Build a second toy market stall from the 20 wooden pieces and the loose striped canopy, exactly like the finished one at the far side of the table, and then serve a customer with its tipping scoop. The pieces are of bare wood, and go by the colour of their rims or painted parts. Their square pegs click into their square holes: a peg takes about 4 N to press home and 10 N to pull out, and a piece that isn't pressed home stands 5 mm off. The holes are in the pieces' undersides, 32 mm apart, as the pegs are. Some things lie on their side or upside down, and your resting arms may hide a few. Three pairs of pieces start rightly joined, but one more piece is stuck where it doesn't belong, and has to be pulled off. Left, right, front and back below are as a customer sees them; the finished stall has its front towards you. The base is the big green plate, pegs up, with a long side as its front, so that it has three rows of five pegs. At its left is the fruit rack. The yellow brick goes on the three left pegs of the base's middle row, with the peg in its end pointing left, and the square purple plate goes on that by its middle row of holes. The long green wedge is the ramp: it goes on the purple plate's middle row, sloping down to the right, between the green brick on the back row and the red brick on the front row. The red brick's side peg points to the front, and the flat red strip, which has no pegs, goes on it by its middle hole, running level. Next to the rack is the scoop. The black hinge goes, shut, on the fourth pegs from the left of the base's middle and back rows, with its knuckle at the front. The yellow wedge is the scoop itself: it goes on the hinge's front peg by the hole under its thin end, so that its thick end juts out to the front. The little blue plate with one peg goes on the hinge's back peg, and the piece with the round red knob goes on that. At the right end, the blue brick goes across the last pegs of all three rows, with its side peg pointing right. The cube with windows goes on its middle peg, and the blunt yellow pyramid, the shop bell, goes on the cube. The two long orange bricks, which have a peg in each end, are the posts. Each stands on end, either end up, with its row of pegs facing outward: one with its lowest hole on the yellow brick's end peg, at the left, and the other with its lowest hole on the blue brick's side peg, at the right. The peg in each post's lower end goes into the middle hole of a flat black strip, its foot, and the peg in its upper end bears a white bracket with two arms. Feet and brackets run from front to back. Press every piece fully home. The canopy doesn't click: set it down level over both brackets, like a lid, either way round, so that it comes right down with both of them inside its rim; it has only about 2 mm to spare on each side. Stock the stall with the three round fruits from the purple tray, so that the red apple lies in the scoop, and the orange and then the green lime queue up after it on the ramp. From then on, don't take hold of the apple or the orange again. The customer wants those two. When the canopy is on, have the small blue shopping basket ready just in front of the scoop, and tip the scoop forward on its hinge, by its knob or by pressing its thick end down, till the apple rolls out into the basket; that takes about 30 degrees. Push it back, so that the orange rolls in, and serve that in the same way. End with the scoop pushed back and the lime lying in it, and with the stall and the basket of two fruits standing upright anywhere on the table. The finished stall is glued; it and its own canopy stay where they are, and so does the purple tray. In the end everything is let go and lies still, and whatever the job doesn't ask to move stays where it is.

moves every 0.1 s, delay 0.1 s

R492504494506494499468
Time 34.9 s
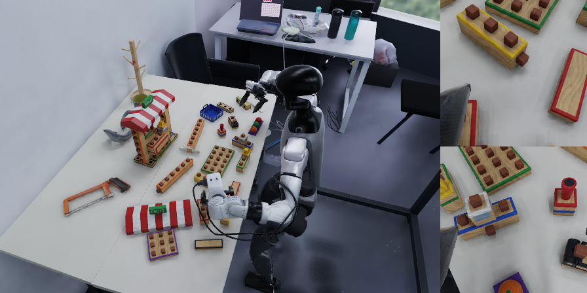C544 R528709524441555441438517577082e593688530 L496719422497553585599488511082e544696381

R483508489513487498468
R478514484522479496481
R478519483527476494500
R483522487531474493500
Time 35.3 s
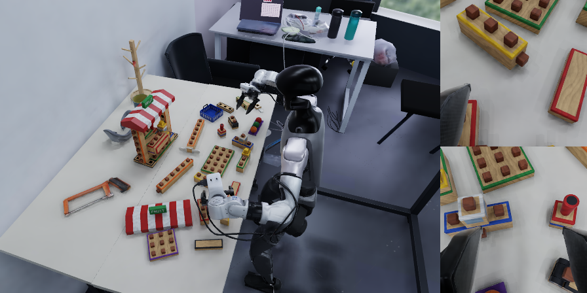C544 R521709520452565441425504566050e586686532 L496719422497553585599488511082e544696381

R487524491532473493500e468484504
R493524498533473494500e472485502
R495524504533474494500
R497524512533474494500
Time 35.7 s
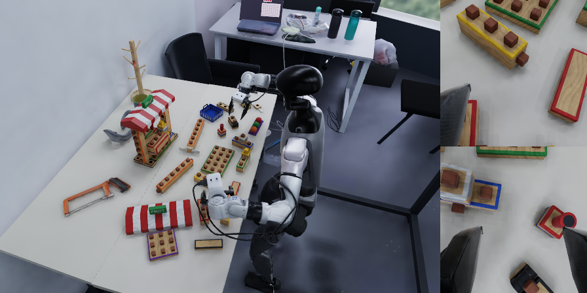C544 R515715516472586458408487536050e574681533 L496719422497553585599488511082e544696381

R497522517534474495500
R499523526535474495500
R499522532535475495500e487491498
R499522538534476494500e489491498
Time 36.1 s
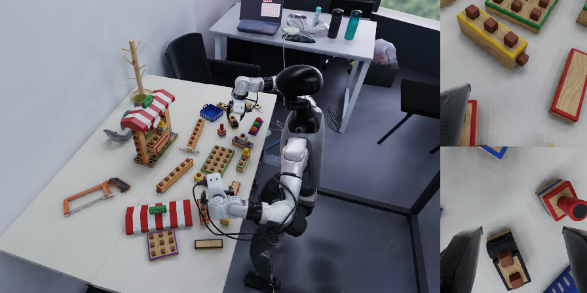C544 R514722522486598488401485499050e568679532 L496719422497553585599488511082e544696381

R502523542533477493500
R503524536525483493500
R500520527518487495500
R497511515510494498500
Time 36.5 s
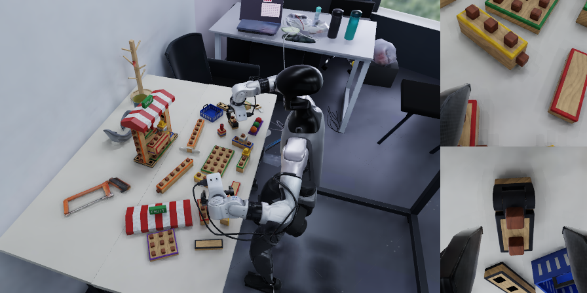C544 R515730535493598519404498471050e565678532 L496719422497553585599488511082e544696381

R497503508505497500500
R496498502
R496497501
R496497501
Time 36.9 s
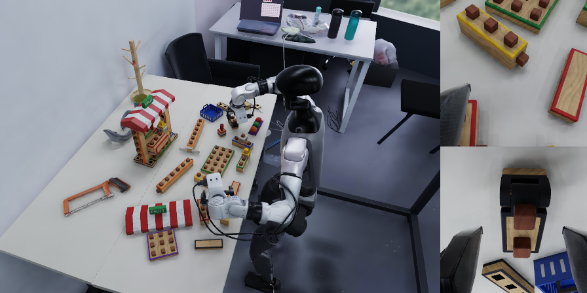C544 R516733537494597524406502467050e564679531 L496719422497553585599488511082e544696381

R496497501
R497498501
R498499500
hold
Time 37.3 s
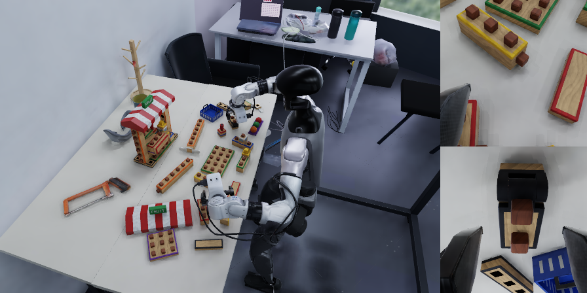C544 R515732538493597525406501467050e564679531 L496719422497553585599488511082e544696381

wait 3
R500509501
R499518502500499500500
R500522504
R501521505
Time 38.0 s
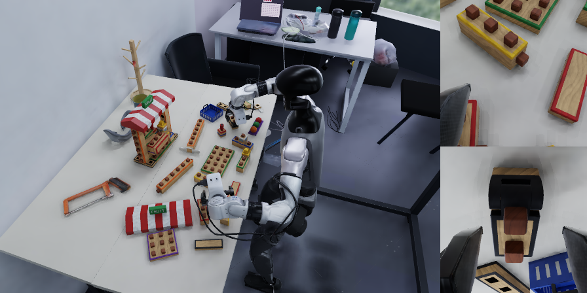C544 R514735538492597524406500466050e563680531 L496719422497553585599488511082e544696381

R501515504
R502511503
R502506502
R503504501
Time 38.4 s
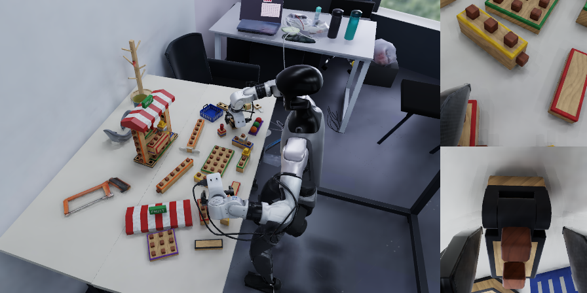C544 R514740539491596525406500466050e562682530 L496719422497553585599488511082e544696381

R502502500
R502502500
R502502500500500499469
R502502500500500499469
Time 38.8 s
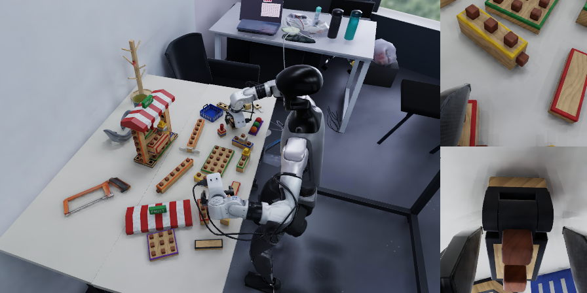C544 R514740539492596525406500466044e562682530 L496719422497553585599488511082e544696381

R502502500500500500482
R502502500500500500489
R502502500500500500489
R502502501500500499489
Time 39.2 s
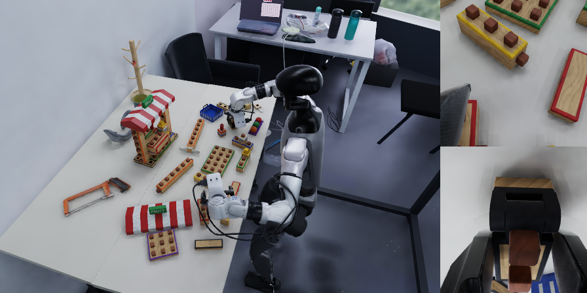C544 R514740539491596525406500466031e562682530 L496719422497553585599488511082e544696381

R502502501
R502502500
R502501500
R502502500
R502502500
R502501500
R502491500
R502480500
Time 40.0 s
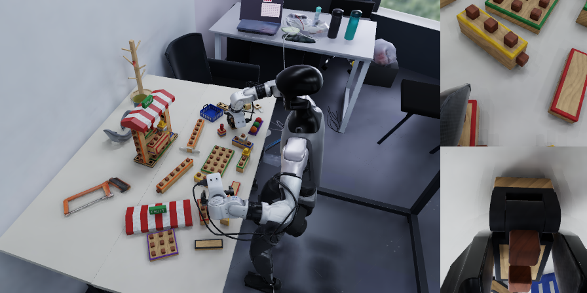C544 R514740539492596525406501466031e562682530 L496719422497553585599488511082e544696381

R495463488498495501490
R485450473495489504490
R480445455493481505490
R478445445492476504490
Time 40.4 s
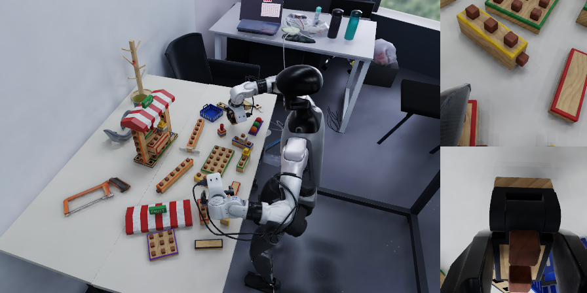C544 R512729535490597523409500459031e562678531 L496719422497553585599488511082e544696381

R475458434494470504490
R474473427495466503490e469487486
R476497425499465502490e465494480
R478514427502466500490
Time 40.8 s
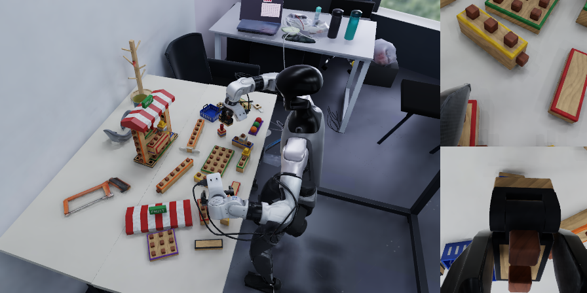C544 R503716512480597511429493430031e554674527 L496719422497553585599488511082e544696381

R480529431505469500490
R478530441509473502490
R483529463508483502490
R488527481505491502490
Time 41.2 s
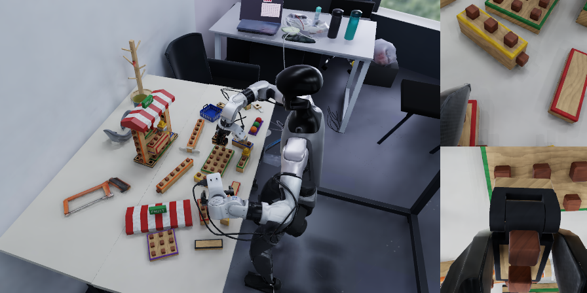C544 R497727487478597507460497408031e541678516 L496719422497553585599488511082e544696381

R493514498503498502490
R496505498e497497497
R496498499e498493499
R497496498
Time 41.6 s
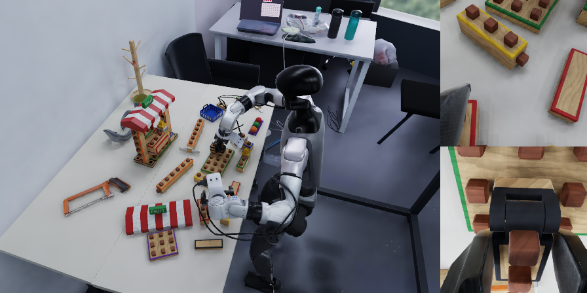C544 R495733485477597510465501406031e539680512 L496719422497553585599488511082e544696381

R497495498
R497494498
R497495498
R498497499
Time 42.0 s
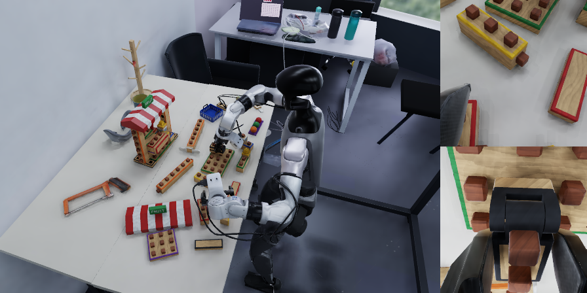C544 R495733485476597510465501406031e538679512 L496719422497553585599488511082e544696381

R499498499
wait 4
R501502499
R503504498
R503504499
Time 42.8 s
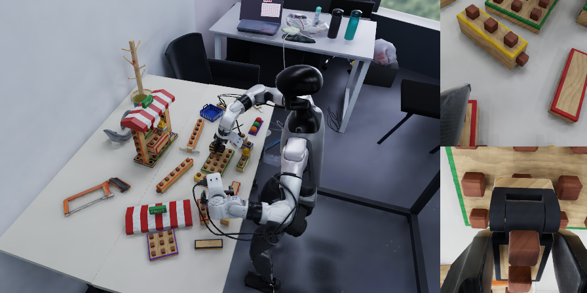C544 R495732485476597509465500407031e538679512 L496719422497553585599488511082e544696381

R503504500
R501503502
R501503502
R501503502
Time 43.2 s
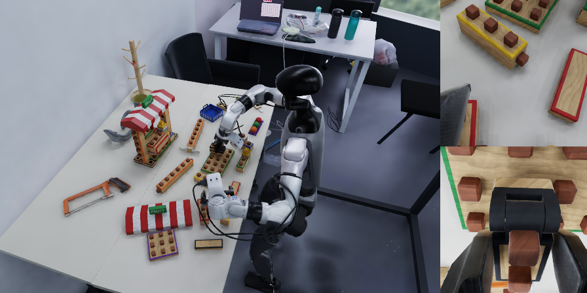C544 R495732484476597509465500406031e538679512 L496719422497553585599488511082e544696381

R501503502
R501503502
R501502501
hold
hold
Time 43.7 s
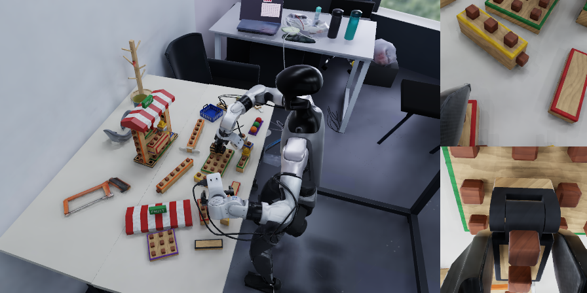C544 R495733484476597509465500406031e539679512 L496719422497553585599488511082e544696381

hold
R500501500
R499502500
R499503500
R500503500
R500504499
R500504499
R502507500
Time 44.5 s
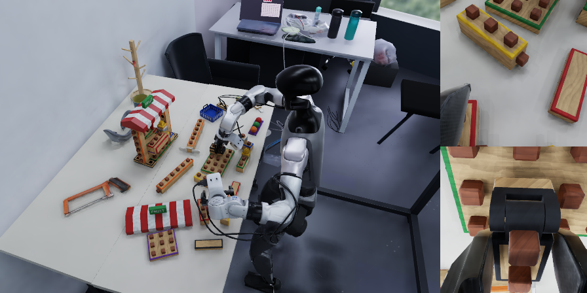C544 R495734485476597510465500406031e539680512 L496719422497553585599488511082e544696381

R504509499500500498490
R505511500500500497490
R507513500500500496490
R508513499500499496490
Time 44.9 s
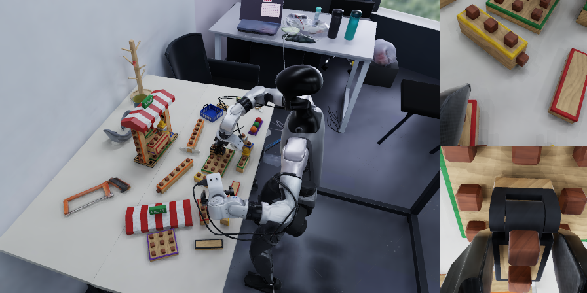C544 R495735485476597510464501407031e539680512 L496719422497553585599488511082e544696381

R508513499500499496490
R507510500500499497490
R507510500500500497490
R507510500500500497490
R507510500500500497490
R507510499500499497490
R507510499500499497490
R507510499500499497490
R507510499500499497490
R503504499500499499490
R499497499499500500490
R499498499499500500519
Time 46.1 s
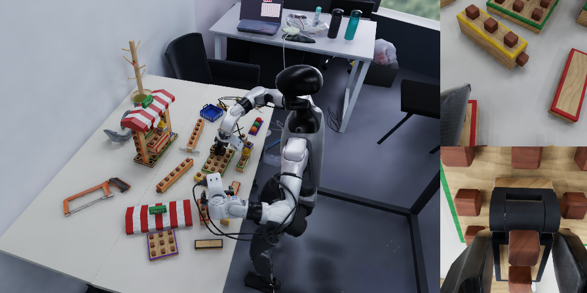C544 R495736485477597510464501407031e539681511 L496719422497553585599488511082e544696381

R499498499499500500519
R499498499499500500513
R499498499
R499498499
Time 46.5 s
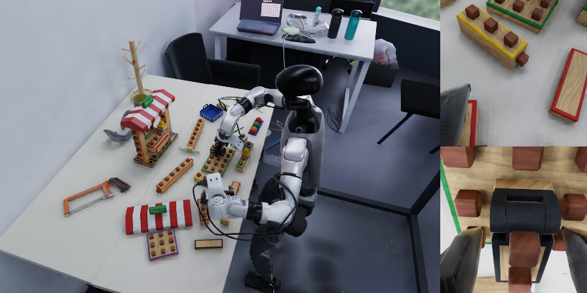C544 R496736485477597509465501406049e539681511 L496719422497553585599488511082e544696381

R499498499
R499498499
hold
hold
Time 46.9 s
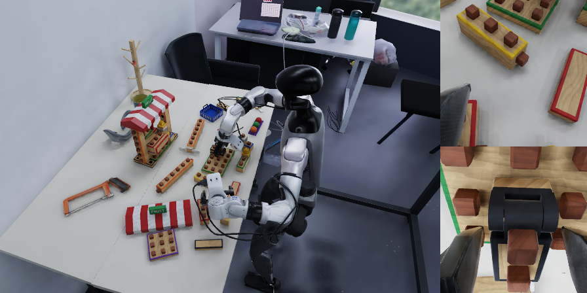C544 R495736484477597509465500406049e539681511 L496719422497553585599488511082e544697381

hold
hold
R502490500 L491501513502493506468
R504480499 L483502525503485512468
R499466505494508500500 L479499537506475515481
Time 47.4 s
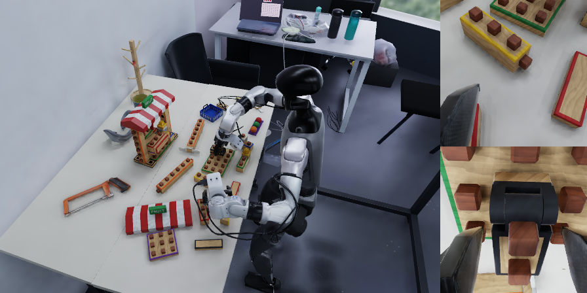C544 R495734485477597509464500407049e539679512 L495720425491551585598491516061e545698382

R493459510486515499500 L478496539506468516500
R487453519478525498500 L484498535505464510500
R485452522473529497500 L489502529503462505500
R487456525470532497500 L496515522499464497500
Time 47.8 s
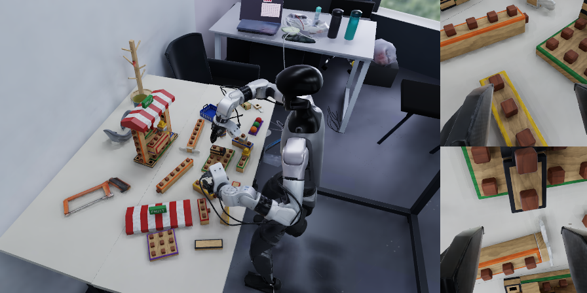C544 R492720490478597498446486417049e541674516 L488719438452540578585501552051e552709388

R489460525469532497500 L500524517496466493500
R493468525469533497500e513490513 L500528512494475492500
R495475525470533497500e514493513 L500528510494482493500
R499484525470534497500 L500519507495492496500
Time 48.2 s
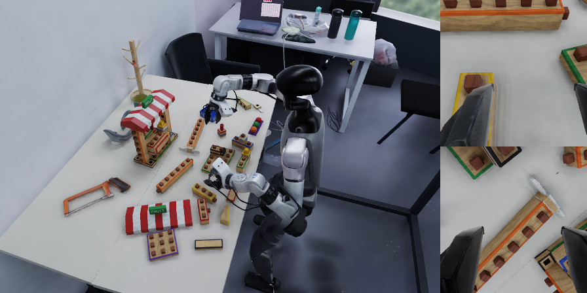C544 R489707500475593473419465454049e545671521 L486727443429546553559498581051e556717399

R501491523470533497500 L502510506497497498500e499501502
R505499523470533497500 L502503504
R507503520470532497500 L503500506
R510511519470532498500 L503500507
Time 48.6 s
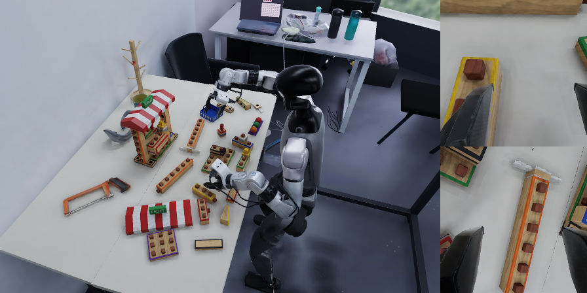C544 R490705510463582456408461505049e554672527 L486730443427550546553501584051e556718401

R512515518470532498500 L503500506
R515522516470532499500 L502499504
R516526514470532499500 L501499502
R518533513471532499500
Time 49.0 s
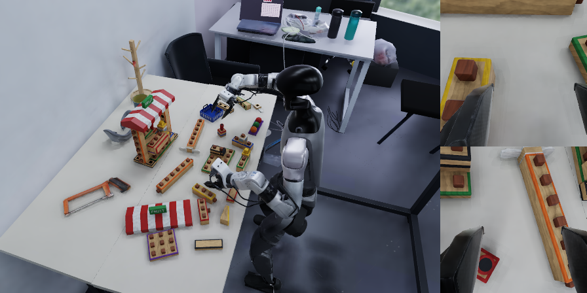C544 R496714517446567449419475553049e566677532 L486730444427550547554500584051e556718401

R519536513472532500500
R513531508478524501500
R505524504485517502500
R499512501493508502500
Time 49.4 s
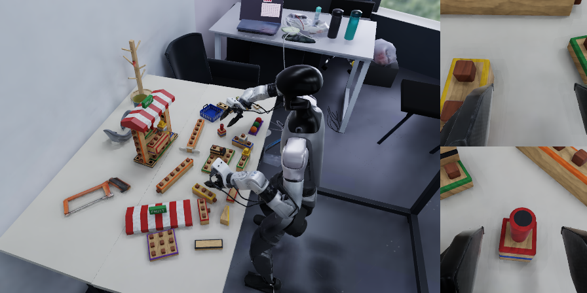C544 R502727521430554453442497582049e576683533 L486730444427550547555500584051e556718401

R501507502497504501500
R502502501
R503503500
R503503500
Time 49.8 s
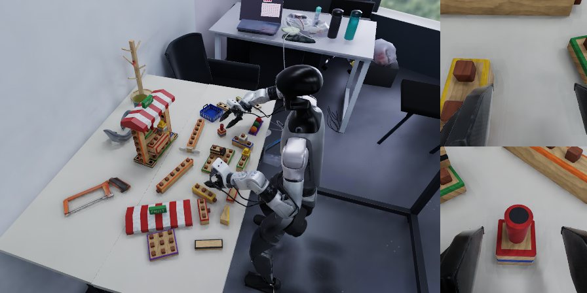C544 R502729521427550454447499585049e576686532 L486730444427550547555500584051e556718401

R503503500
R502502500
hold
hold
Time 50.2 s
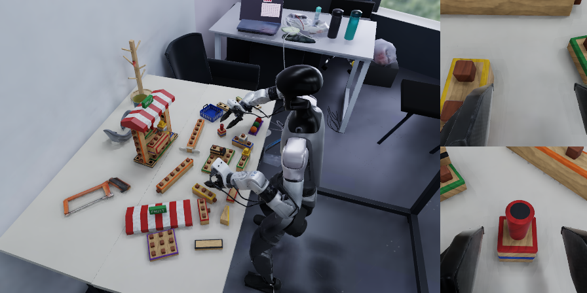C544 R502730521427550454447500585049e577686532 L486730444427550547555500584051e555718401

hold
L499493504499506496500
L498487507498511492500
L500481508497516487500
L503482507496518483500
